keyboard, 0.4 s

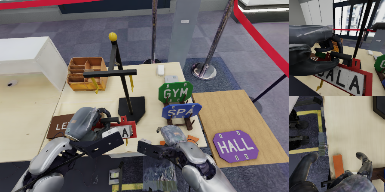R 46 578 163, -25 97 5, 2 -5 100, 76, tips 71 60 133, 64 162 132, 38 110 68, 21 117 74, -1 120 70. L -136 418 190, 49 79 38, 7 40 -91, 10, tips 54 -121 123, 41 -139 134, 17 -115 74, -1 -124 83, -22 -128 77. Camera 638, -3 82 58, 100 3 0

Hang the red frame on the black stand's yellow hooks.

R> z2 L> a1 r23 s4 i7 j1 x10
